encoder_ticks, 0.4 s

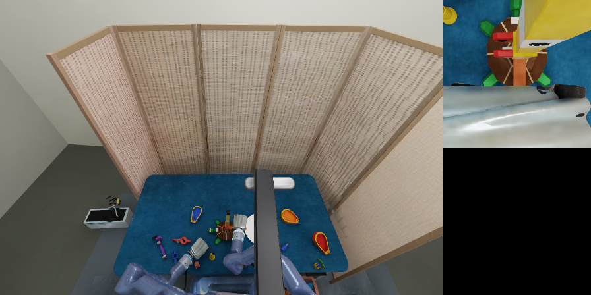R joints 104 -112 17 -79 34 96 -55, 422 8 117, 5 24 -97, 100 2 6, 27, tips -33 85 129, -32 133 132, -28 83 92, -42 84 79, -72 97 93. L joints -25 -90 3 -88 89 56 49, 291 221 17, -1 0 -100, 73 -68 0, 32, tips 17 80 124, 15 135 127, 15 85 84, 29 85 71, 58 99 87. Camera -56 73 1302, 70 4 -72, 5 -100 0
3235,776,2239,1147,2440,3137,1419,27,-33,85,129,-32,133,132,-28,83,92,-42,84,79,-72,97,93,1767,1020,2083,1049,3064,2684,2601,32,17,80,124,15,135,127,15,85,84,29,85,71,58,99,87

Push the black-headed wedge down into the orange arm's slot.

3235,776,2239,1147,2440,3137,1419,32,-33,85,129,-31,132,131,-28,83,92,-42,84,79,-72,97,93,1760,1010,2081,1067,3063,2681,2592,15,16,83,122,13,125,124,15,85,84,29,85,71,58,99,87
